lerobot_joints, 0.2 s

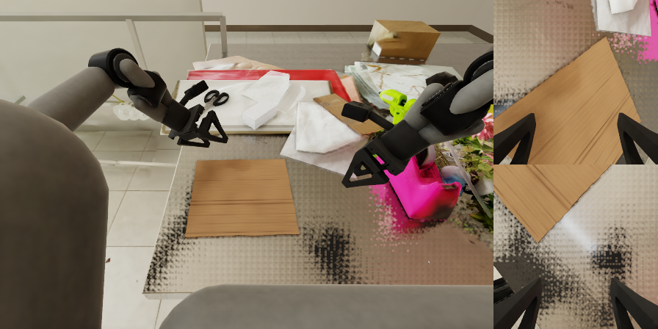R joints -56 79 -54 -132 78 59 -17, 379 -148 124, 6 45 -89, 72 -64 -28, 58. L joints -37 49 -25 -99 77 74 -21, 516 141 94, 9 -69 -72, -44 -68 59, 72. Torso joints 708. Base. Camera 65 60 482, 69 0 -72, 1 -100 0
{"right_j1.pos": -55.8, "right_j2.pos": 79.2, "right_j3.pos": -53.7, "right_j4.pos": -132.0, "right_j5.pos": 77.9, "right_j6.pos": 58.9, "right_j7.pos": -16.9, "right_grip.pos": 65, "left_j1.pos": -37.4, "left_j2.pos": 49.1, "left_j3.pos": -25.1, "left_j4.pos": -98.6, "left_j5.pos": 77.4, "left_j6.pos": 73.6, "left_j7.pos": -21.1, "left_grip.pos": 80, "t1.pos": 708.3, "forward.pos": 0.0, "left.pos": 0.0, "turn_left.pos": 0.0}

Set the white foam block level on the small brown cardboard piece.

{"right_j1.pos": -56.6, "right_j2.pos": 82.1, "right_j3.pos": -53.3, "right_j4.pos": -137.7, "right_j5.pos": 62.4, "right_j6.pos": 58.9, "right_j7.pos": -21.9, "right_grip.pos": 67, "left_j1.pos": -43.0, "left_j2.pos": 40.6, "left_j3.pos": -28.7, "left_j4.pos": -92.1, "left_j5.pos": 65.2, "left_j6.pos": 70.2, "left_j7.pos": -23.1, "left_grip.pos": 85, "t1.pos": 708.3, "forward.pos": 0.0, "left.pos": 0.0, "turn_left.pos": 0.0}
